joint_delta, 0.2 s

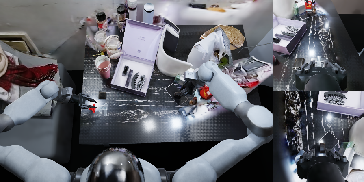R joints 27 35 -89 79 31 -15 -58, 499 -322 97, 2 26 -97, 100 -9 0, 35. L joints -8 -25 79 -87 -45 -5 50, 425 179 84, 0 -71 -71, -100 1 0, 29. Camera 3 -36 1371, 37 -2 -93, 0 -100 2

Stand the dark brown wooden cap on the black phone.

R508494500510498496497501 L500500500500500500500501
